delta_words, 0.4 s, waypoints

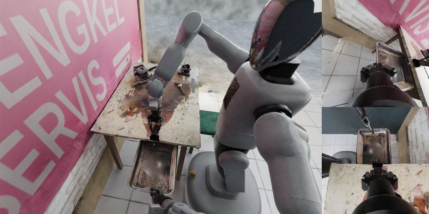R -35 759 575, -3 97 -22, -99 1 16, 40. L -51 871 274, -41 72 56, 12 -57 81, 12. Camera 803, 0 69 72, 100 0 0

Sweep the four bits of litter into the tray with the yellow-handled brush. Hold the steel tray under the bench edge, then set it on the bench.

R left 5 up 13 near 17 tipaway 0 close 40 L right 0 close 12
